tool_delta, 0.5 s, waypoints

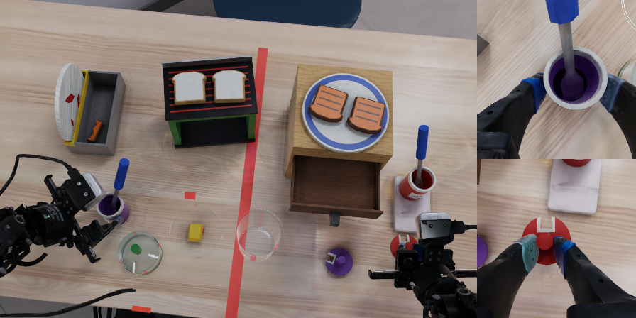R 277 830 149, -1 81 59, 100 -1 3, 12. L -221 859 224, 58 71 40, 56 0 -83, 45. Camera 899, 0 94 34, 100 0 0

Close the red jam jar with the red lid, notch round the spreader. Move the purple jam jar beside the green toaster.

R580521491510499478488 L518500483500500500455
